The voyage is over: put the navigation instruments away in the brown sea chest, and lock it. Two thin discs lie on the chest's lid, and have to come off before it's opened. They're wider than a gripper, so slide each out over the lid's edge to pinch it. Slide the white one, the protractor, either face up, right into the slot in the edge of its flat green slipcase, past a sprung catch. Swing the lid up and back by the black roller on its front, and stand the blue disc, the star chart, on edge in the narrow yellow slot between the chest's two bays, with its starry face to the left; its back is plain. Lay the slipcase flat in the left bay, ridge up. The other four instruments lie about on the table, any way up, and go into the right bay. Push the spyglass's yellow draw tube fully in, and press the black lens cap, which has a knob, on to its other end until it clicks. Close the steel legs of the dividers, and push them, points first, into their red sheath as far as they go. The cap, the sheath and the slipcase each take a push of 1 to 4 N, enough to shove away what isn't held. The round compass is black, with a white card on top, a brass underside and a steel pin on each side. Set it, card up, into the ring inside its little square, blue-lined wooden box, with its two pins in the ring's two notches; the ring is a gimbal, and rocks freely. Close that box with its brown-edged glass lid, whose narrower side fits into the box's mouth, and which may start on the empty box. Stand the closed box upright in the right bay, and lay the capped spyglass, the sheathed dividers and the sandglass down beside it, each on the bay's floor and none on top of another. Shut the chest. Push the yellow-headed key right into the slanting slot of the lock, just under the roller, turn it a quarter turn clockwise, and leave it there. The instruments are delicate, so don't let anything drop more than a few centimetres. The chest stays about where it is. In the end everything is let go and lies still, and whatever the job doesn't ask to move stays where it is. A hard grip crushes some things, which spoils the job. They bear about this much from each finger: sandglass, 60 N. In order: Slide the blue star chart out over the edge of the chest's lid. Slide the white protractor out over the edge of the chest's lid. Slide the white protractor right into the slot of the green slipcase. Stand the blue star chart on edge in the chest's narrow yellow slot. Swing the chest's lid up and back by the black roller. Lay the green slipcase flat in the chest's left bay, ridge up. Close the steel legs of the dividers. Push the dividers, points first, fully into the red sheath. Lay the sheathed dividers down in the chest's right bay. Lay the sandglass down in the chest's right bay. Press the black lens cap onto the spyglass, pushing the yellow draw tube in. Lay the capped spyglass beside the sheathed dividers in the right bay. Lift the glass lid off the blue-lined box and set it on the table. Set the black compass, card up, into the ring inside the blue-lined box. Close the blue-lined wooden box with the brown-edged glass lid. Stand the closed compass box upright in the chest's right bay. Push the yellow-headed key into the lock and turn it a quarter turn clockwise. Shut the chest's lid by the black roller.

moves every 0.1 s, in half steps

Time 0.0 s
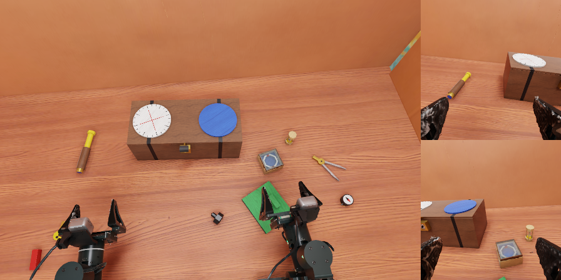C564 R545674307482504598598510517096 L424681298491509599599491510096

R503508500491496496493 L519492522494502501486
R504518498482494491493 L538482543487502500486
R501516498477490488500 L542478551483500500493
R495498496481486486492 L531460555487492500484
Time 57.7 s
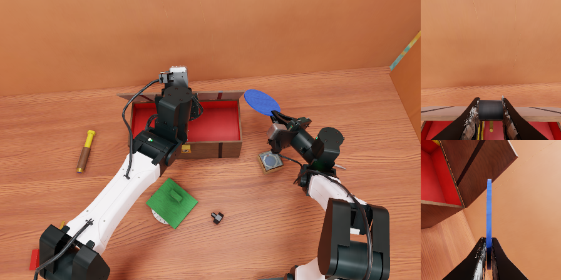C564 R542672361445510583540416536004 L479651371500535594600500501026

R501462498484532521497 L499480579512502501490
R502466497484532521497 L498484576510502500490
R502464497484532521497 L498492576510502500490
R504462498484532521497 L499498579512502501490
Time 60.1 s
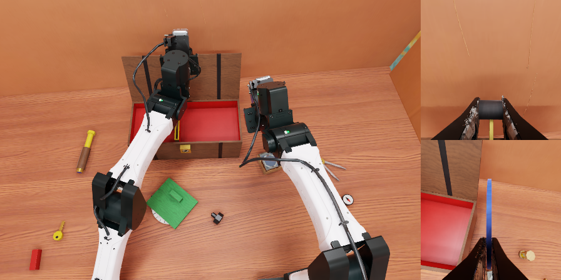C564 R531663361496569572598489516004 L478653408500515599600500501026

R494458508491532523497
R493460510493530522497
R497462510501524516497
R500466510507516510497
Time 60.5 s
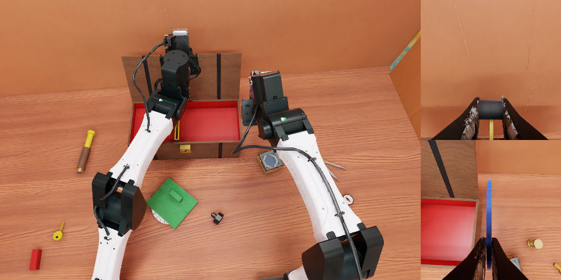C564 R530661362498575566600498506004 L478653408500515599600500500026

R504470508509510504497
R505474506509508502497
R505474506509506502497
R505474506509506502497
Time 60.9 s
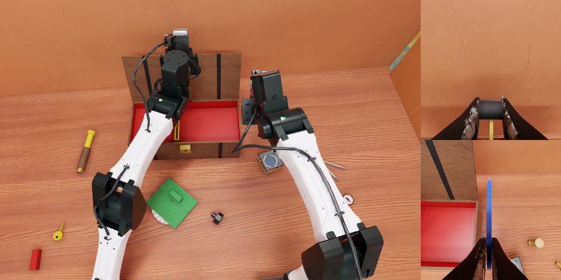C564 R530661362498574567600499504004 L478653408500515599600500500026

R504474505507504500497
R502478504507504500497
R500484503
R500492500
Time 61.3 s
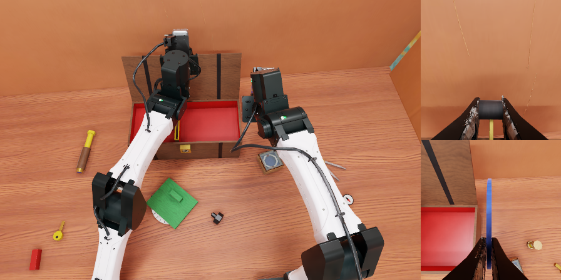C564 R530659363500573569600499502004 L478653408500515599600500500026

R501494498
R501494498
R500496497
R500496497
R500496497
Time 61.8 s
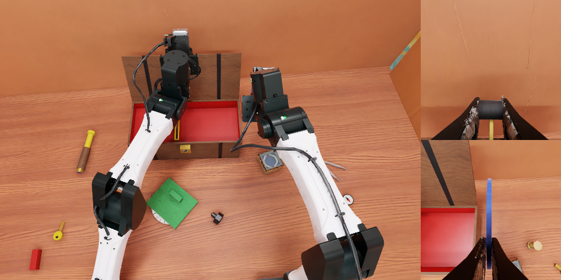C564 R530658363500572569600499501004 L478653408500515599600500500026

R501496496
R500496497
R500496497
R500498497
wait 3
